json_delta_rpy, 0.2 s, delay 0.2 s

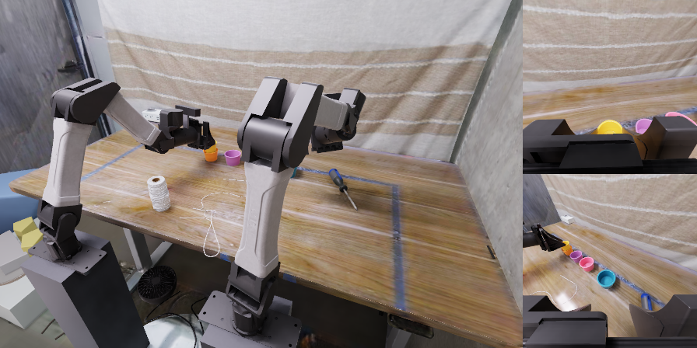R 465 -262 154, 68 55 -48, 63 -78 -1, 74. L 552 151 79, 97 -17 -19, -18 -98 0, 46. Camera -293 -387 539, 80 30 -53, 35 -94 0

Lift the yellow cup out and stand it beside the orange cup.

{"left": {"position": {"x": 4.2, "y": 29.8, "z": -7.8}, "rotation": {"roll": -0.2, "pitch": 1.2, "yaw": 3.2}, "grip": 0.54}}
